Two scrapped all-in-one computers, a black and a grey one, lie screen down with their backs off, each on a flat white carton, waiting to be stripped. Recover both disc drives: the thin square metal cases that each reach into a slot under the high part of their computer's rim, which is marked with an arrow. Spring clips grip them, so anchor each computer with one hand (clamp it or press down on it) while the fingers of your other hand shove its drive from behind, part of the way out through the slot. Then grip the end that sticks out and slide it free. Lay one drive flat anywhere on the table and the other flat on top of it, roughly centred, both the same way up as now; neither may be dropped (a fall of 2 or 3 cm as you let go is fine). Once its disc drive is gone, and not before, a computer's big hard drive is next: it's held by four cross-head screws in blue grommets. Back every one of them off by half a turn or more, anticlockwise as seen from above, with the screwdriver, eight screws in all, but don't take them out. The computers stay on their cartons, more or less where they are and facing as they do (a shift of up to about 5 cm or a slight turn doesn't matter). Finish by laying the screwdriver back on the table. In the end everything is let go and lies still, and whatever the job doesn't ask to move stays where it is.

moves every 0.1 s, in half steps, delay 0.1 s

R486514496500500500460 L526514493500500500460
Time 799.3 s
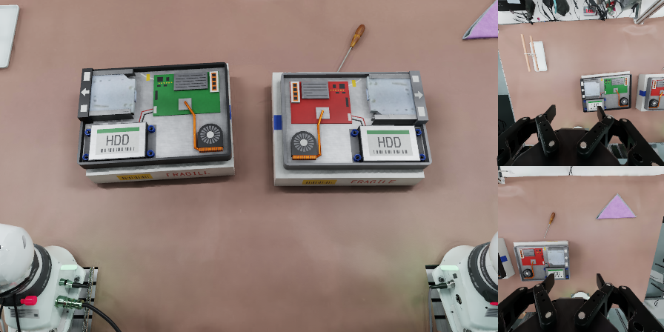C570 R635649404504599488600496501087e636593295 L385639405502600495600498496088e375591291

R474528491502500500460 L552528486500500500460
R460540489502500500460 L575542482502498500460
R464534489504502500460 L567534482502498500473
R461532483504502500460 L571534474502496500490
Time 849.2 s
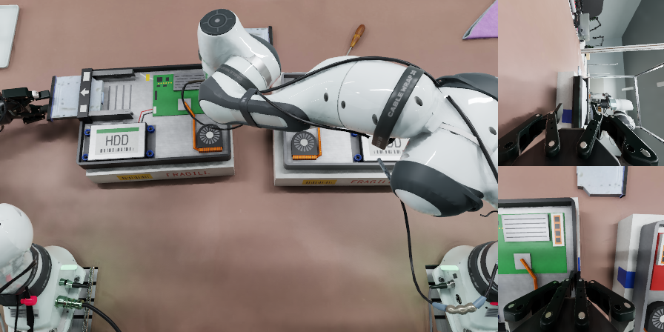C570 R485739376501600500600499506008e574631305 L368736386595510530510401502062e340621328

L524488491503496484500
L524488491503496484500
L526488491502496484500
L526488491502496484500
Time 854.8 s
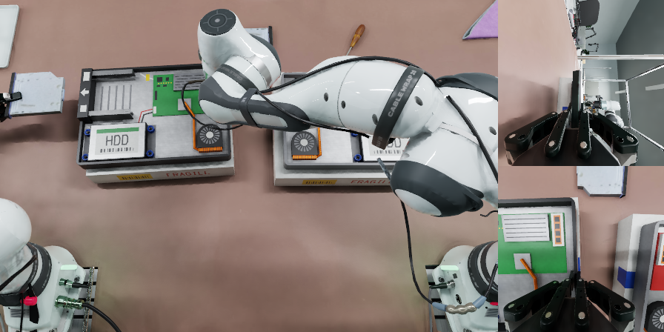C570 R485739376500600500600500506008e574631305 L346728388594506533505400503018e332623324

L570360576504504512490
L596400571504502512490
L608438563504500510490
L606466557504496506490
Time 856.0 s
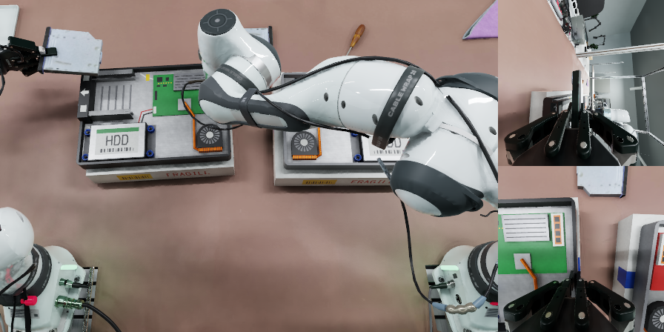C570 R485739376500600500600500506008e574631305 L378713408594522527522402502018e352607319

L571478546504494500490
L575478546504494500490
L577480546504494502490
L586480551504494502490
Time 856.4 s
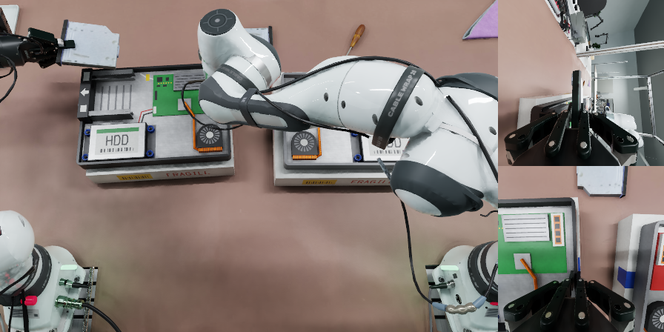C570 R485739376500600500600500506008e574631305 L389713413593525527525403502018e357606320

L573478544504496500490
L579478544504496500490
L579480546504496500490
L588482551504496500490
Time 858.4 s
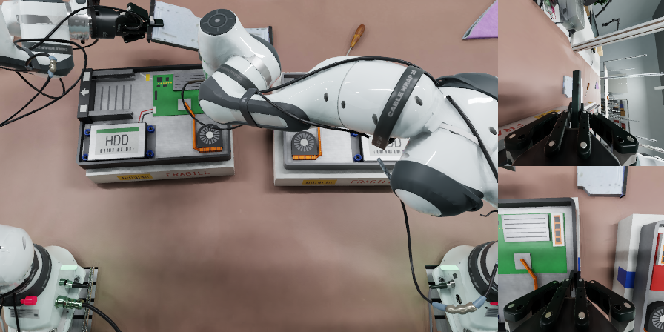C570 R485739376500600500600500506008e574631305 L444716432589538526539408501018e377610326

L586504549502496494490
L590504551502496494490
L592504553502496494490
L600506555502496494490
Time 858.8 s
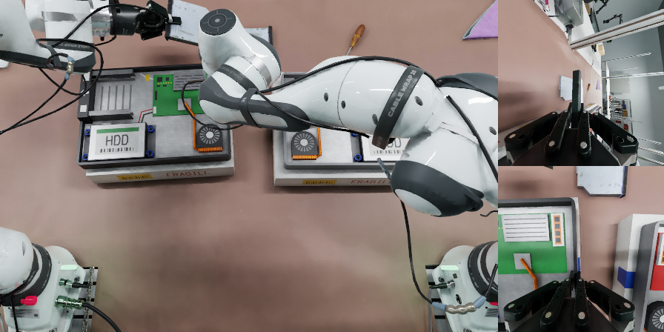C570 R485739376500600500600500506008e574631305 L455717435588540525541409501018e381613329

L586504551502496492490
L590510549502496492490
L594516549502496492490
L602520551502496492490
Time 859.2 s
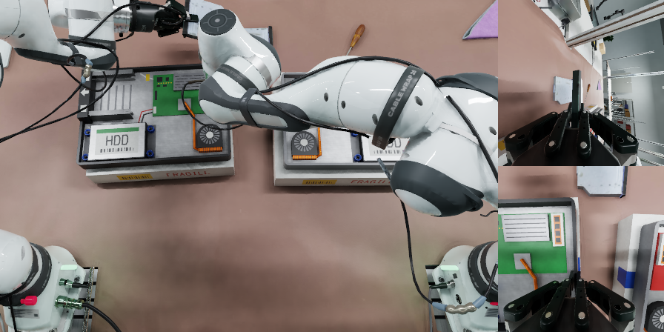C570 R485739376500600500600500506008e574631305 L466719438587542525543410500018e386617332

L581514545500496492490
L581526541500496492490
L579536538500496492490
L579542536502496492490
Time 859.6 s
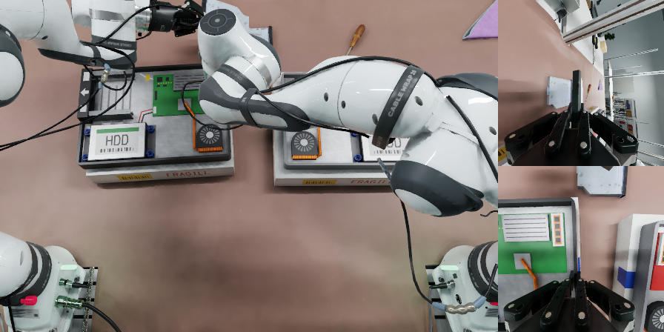C570 R485739376500600500600500506008e574631305 L477724440587543524544410500018e391623335

L583554533500494492490
L581558531502494492490
L575558532502494492490
L555538530502494490490
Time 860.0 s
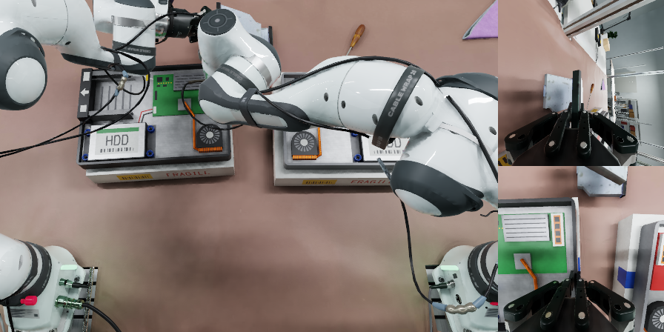C570 R485739376500600500600500506008e574631305 L486733440586545524546411501018e396629339

L539534531504496490490
L527530531504496490490
L523528529506496492490
L523524527506496492490
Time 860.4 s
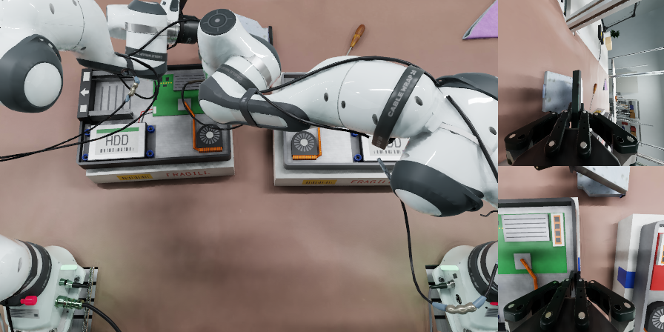C570 R485739376500600500600500506008e574631305 L490738441586545524546411502018e398635341

L523522525506496492490
L521518523506496492490
L519518523506496492490
L517516521506496492490
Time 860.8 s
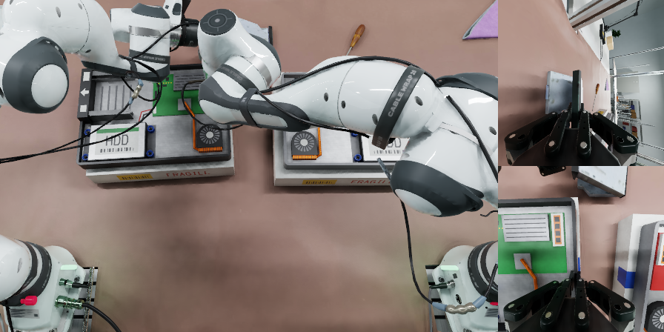C570 R485739376500600500600500506008e574631305 L490742441586545523547411501018e399638342

L517516521506494492490
L517516521506494492490
L517510521504496492490
L517506519504496492490
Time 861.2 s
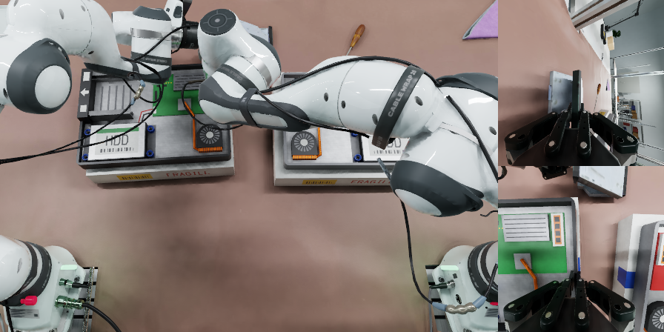C570 R485739376500600500600500506008e574631305 L490744441586545524547412501018e399639342

L515506520504496492490
L515506518504496492490
L515506518504496492490
L515506518504496492490
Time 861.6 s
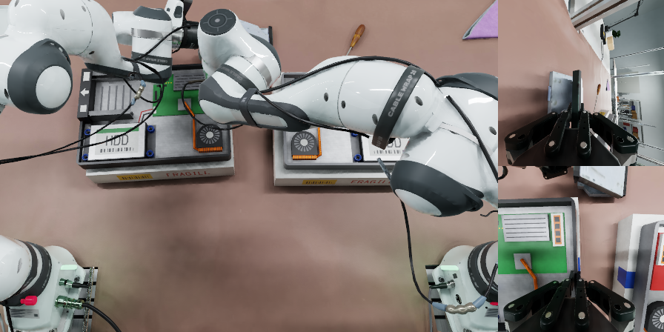C570 R485739376500600500600500506008e574631305 L491744442586545524546411501018e400640343

L513504518504496492490
L508502514502498494490
L502500510
L496498506
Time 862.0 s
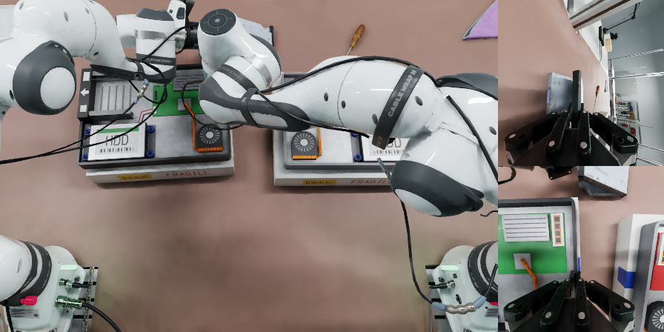C570 R485739376500600500600500506008e574631305 L493745444587542526544410501018e400642344

L496496502
L496496498
L498496496
L500496494
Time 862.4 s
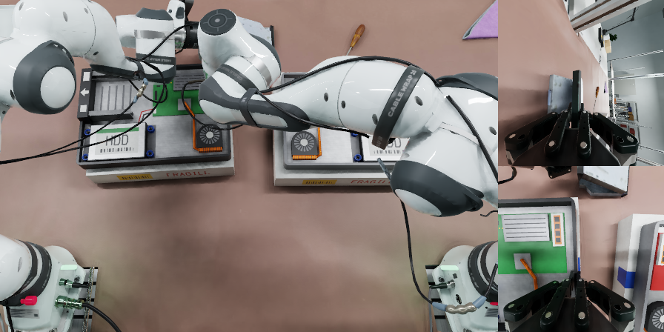C570 R485739376500600500600500506008e574631305 L492745445587542527543410501018e399643344

L500496494
L500496494
L500496494
L500496494
R498498502500500500518 L496498494500500508523
R498496502500500500518 L494500494500500514523
R498490502500500500527 L490504494501500530536
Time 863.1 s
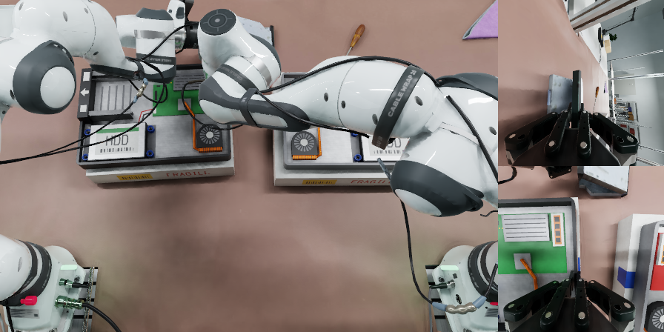C570 R485738377500600500600500506017e574631306 L492745445586542527544410501027e400643344

R502490498498500500517 L488506492499502544527
R514468496498502498508 L490504490497502542531
R524446497 L492500492497500536518
R534422497496504496500 L490502494497498528517
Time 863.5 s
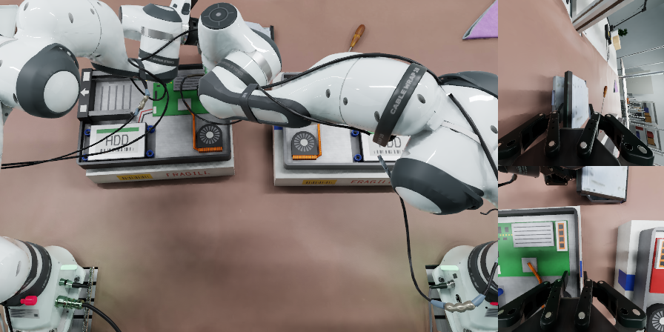C570 R484735380498600502600502506035e575630306 L492746445579556526558419498067e403641342

R536428491494504494500 L486506494497498522500
R550428494494508494500 L482508495497498516518
R558430498494508494500 L480506495496498514518
R566430504494510492500 L480504495496498514517
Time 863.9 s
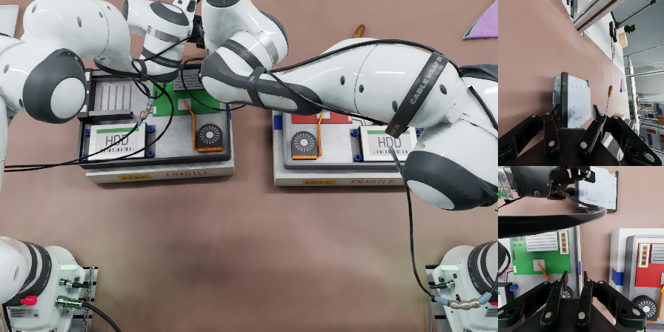C570 R486723384497600503600503503035e578626306 L491746445575560527563422498084e406640340

R562450494494508492500 L482502495496498512505
R572462500494510492500 L480500493496498510500
R582474505494512492500 L476500491496498510500
R596480513494514492500 L468500489494498510500
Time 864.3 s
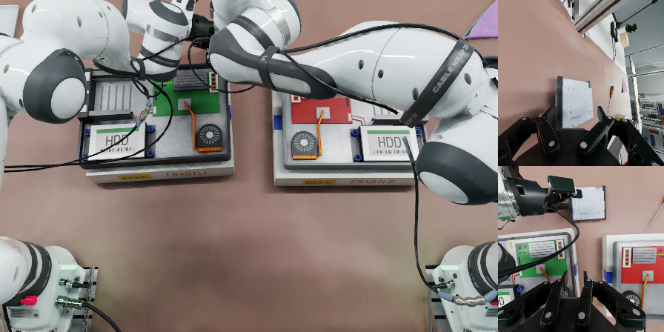C570 R493715389497600503600503498035e582622307 L490746445574561527564423498088e406639340

R584486503492510492500 L472502489494498508500
R586494503492512494540 L464500489494498508500
R588500505492510494540 L456498487494498506500
R596504511492512494540 L448496488496500506500
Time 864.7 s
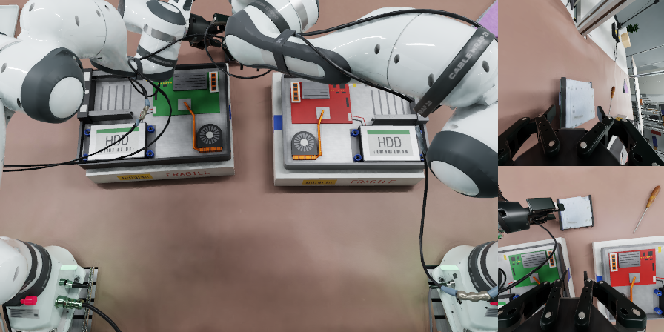C570 R503713396498600503600502492048e586619308 L487746445573563527565424499088e405638340

R580504504494510496535 L452494488496500506500
R580504508494508496523 L454486485496502506500
R580504509494508498511 L455478483496502506500
R589506515494510498500 L455472481496504508500
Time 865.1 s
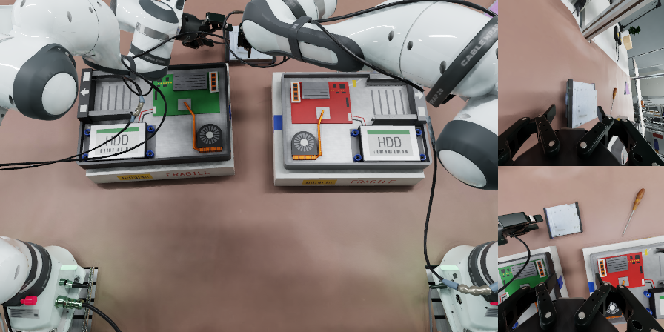C570 R513713402500600502599501485083e589617310 L481745446572563528566425501088e403635339

R574506508494506498500 L461474479496504506500
R576506510494506500500 L467466477494504508500
R576504512494508500500 L473456475492502510500
R585504515494510500500 L475448475490502510500
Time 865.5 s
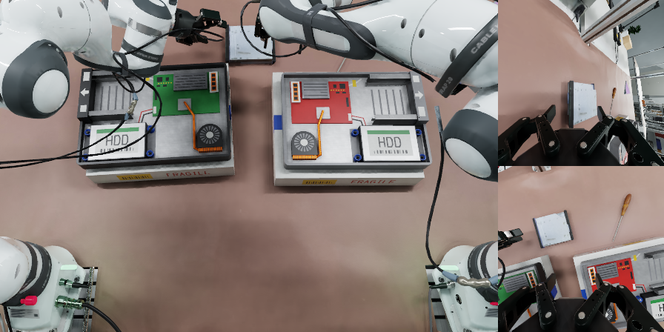C570 R524713409500600503598500479083e592616312 L478741445571565528568426499088e401631337

R570504506494506500500 L479456477490500510500
R570504508494506502500 L483450473490500510500
R572506510494506502500 L489446468490500514500
R579506516494508502500 L493438466488500514500
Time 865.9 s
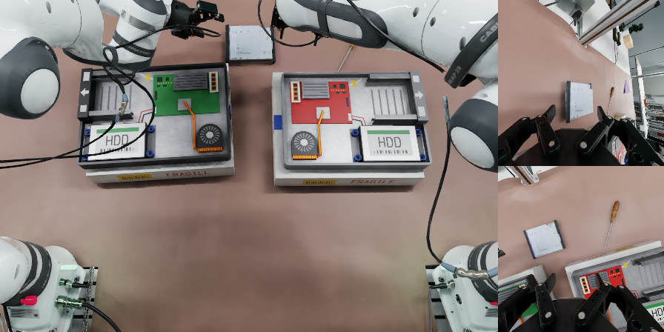C570 R534713416501600503596500474083e594616314 L476733444569567526570428500088e401625334

R564506506492506502500 L493448470490498512500
R566504508492508504500 L491446468490498514500
R566506510492508504500 L487446466491498516500
R572506514492510504500 L487440464489498516500
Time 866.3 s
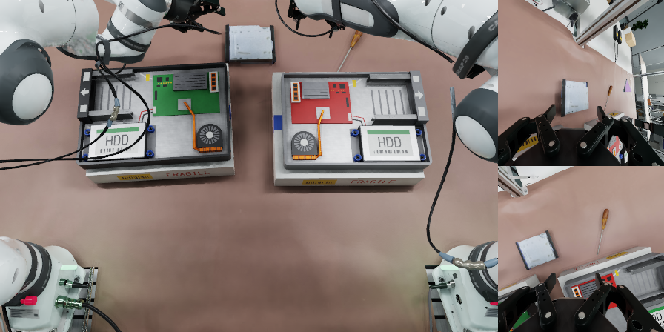C570 R545713423502600504595499468083e597615317 L477725442566571525573432501088e401620329

R558506506492508504500 L489450470490498514500
R558508508492508504500 L489450460491496516500
R558510512492508504500 L491454452489496518500
R567512518492510504500 L492452444489496520500
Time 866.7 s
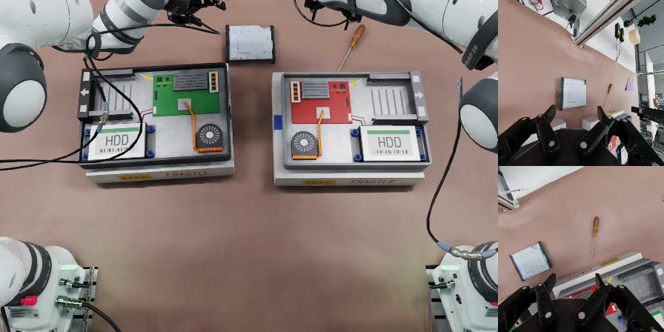C570 R555713429502600504593499463083e600615319 L477717439561575523577436503088e402615324

R552512512492508506500 L492458450491496516500
R555516518492508506500 L490458446491496518487
R555518522492508504500 L488460440489496520487
R561522532492510504500 L488458434487496524487
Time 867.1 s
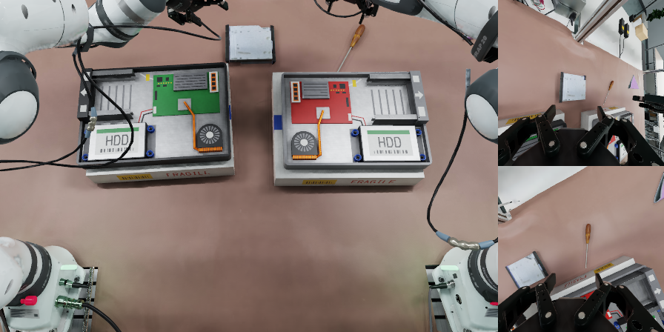C570 R566713434501600503590500457083e603616321 L479711433556581521582442505076e403610318

R543520523492506504500 L488464446491496518500
R539540523492506504500 L490460438491494520500
R535558519492504502500 L490460428489494524500
R529562517492504502500 L490464430489494524500
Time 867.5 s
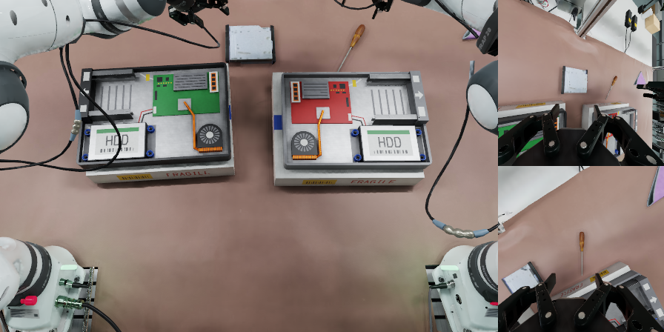C570 R575716439501600503588500453083e605618325 L479706425548586517587451507075e403606312

R516578511494502502500 L494456422489494526500
R506586508494500504500 L491452416489492528500
R496578500494498504500 L488458426491492524500
R490582494494498504500 L490454424491492524500
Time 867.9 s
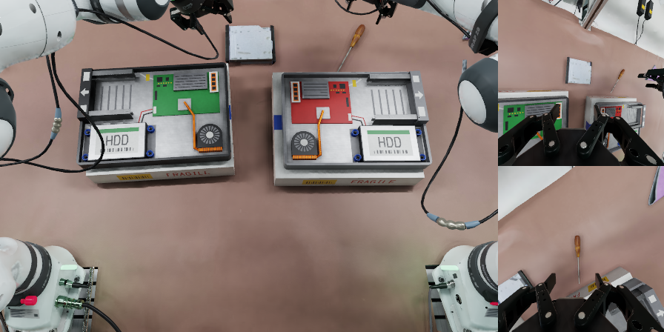C570 R579726442502600502587499451083e604622329 L481700414537592513592462509075e402602306

R486586492496498504500 L490454420491492526500
R484574491496498506500 L488462432491492524500
R486580488496498506500 L490456428491492526500
R488586486494498506500 L490454426491492528500
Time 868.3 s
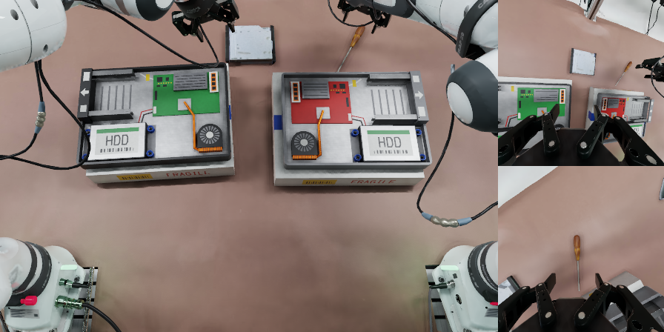C570 R579736443503600502587499451083e603627331 L482695403527596508595472511075e400599301

R490574486494498506500 L490458440495492524500
R492580486494498506500 L496452440495492526500
R492576486494498506500 L494452444495492526500
R490574486496498504500 L494454448495492526500
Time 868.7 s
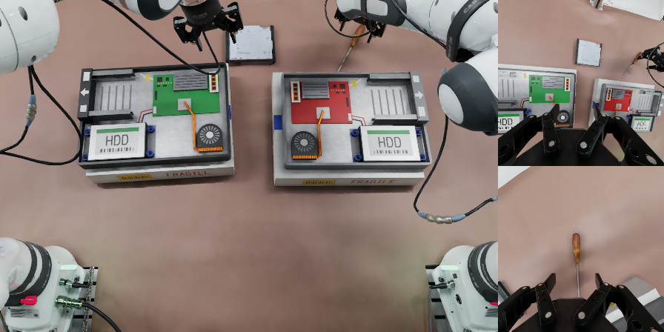C570 R579746443502600502587499451083e602631334 L482690392516599503598484512075e399597297

R490556488496498504500 L495464468499492518500
R490548488496498504500 L495468476500492516500
R490542488494498506500 L493472480500492516500
R490538488494498506500 L493472478500492516500
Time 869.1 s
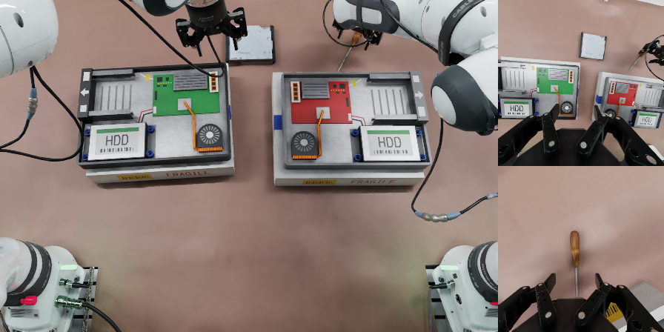C570 R579753442503600502587499451083e601634335 L483686386509600500599491513075e399597296

R490538490496498506500 L495472480502492514500
R490536490496498506500 L498474484502492514500
R488534490496498504500 L496476486502492512500
R488532490496498504500 L494476488502492512500
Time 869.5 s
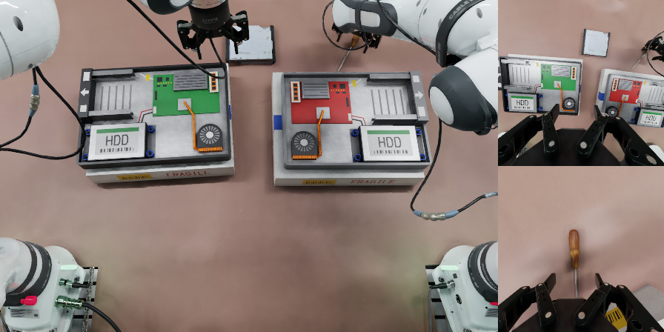C570 R579757442502600502587499451083e601636336 L483684382505600498599495513075e400597295

R488530490496498504500 L494478488504492512500
R490530490496498504500 L496478490504492512500
R490524490494498506500 L496480494504492510500
R490520490494498506500 L494482498504492508500
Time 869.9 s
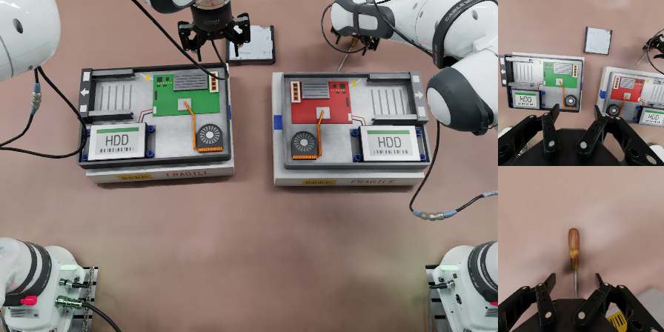C570 R579759442502600502587499451083e601637337 L483683380502600497599498513075e400597295

R490516490496498506500 L492486504504492508500
R490514490496498504500 L492488504506492508500
R490514488496498504500 L492488506506492508500
R492512488 L494488506506492506500
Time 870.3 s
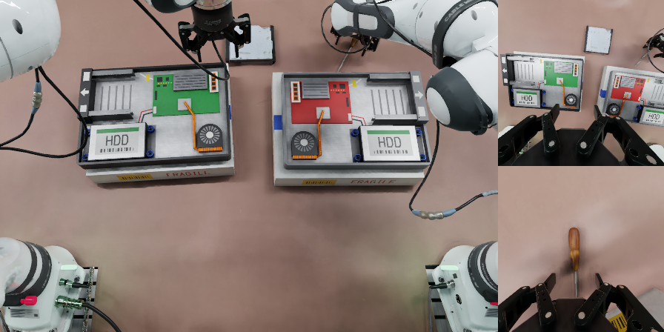C570 R578760442501600501587500451083e601638337 L483682380501600498599499514075e400597295

R496508490 L496488504504494504500
R498504494 L496492502
R498500496 L496496502
L496498502
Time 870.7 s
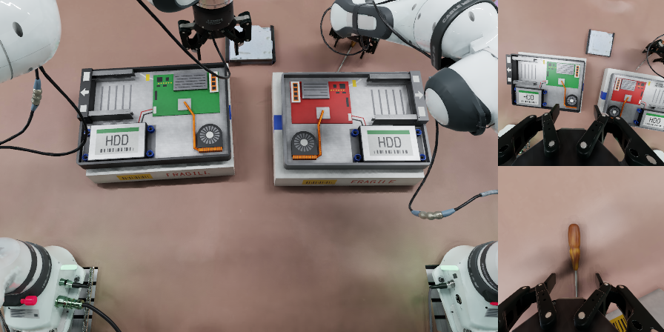C570 R578761441500600501587501452083e600639337 L483681380500600499599501516075e401597294

hold
R502498498
R504498500
R506498500
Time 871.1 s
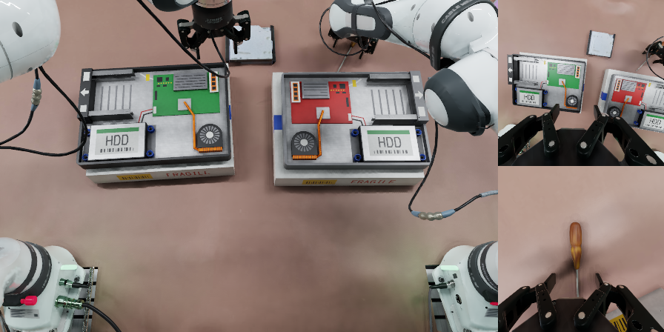C570 R577761441500600501588501452083e600639337 L483681380499600500599501517075e401597294

R506498500
hold
hold
hold
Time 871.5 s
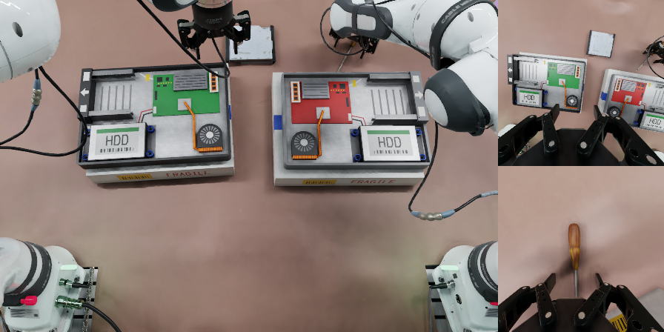C570 R578761441500600500588500452083e600639337 L483681380499600500599501517075e401597294

hold
R500500500500500500460
R500500500500500500460
R500500500500500500460
